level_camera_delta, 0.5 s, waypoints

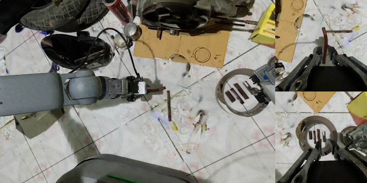R 220 775 36, -11 98 15, 82 0 58, 24. L -154 804 33, 46 89 2, 4 0 -100, 18. Camera 864, -24 97 3, 97 24 0

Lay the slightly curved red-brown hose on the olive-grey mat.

R501500500500500500499 L327479454500480501482
